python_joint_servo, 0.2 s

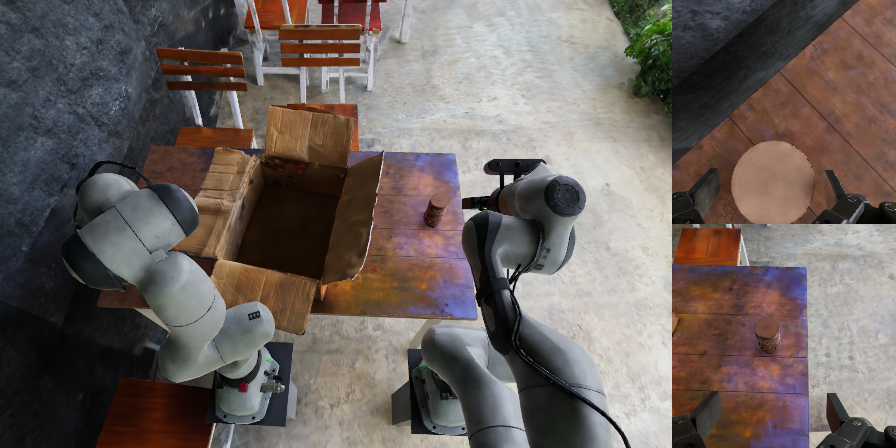R joints -5 -64 -5 -161 -1 126 -10, 356 -338 399, 50 -1 -87, 3 -100 3, 87. L joints 28 11 18 -138 -10 164 6, 390 713 123, 20 21 -96, 74 -67 0, 87. Camera -188 20 1242, 49 2 -87, 5 -100 0
right.servo_j([-0.086, -1.114, -0.093, -2.810, -0.026, 2.202, -0.170])
right.gripper.move(0.087)
left.servo_j([0.490, 0.193, 0.308, -2.409, -0.168, 2.871, 0.107])
left.gripper.move(0.087)

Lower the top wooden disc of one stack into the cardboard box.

left.servo_j([0.480, 0.176, 0.317, -2.412, -0.150, 2.859, 0.090])
